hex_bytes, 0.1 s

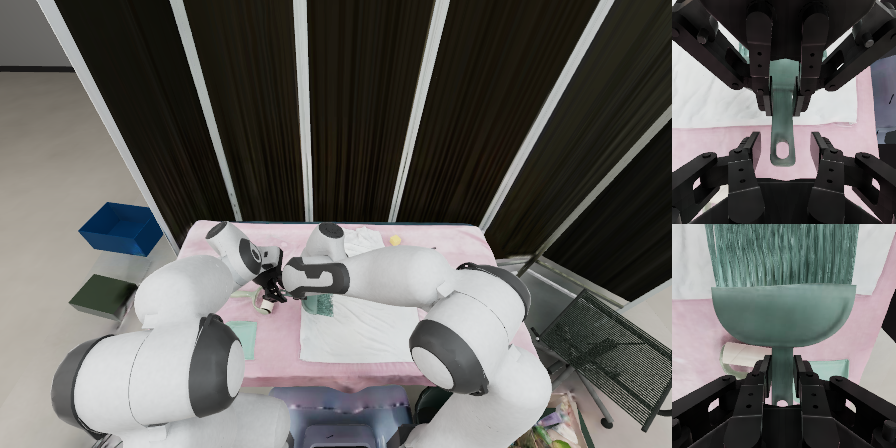R -115 896 530, -34 94 -1, 2 -1 -100, 19. L -162 889 527, 43 90 -2, 3 -4 -100, 45. Camera 1085, 1 73 69, 100 -1 0

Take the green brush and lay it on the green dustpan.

800800800800800800FFC8008007FA8097FB7F7F23
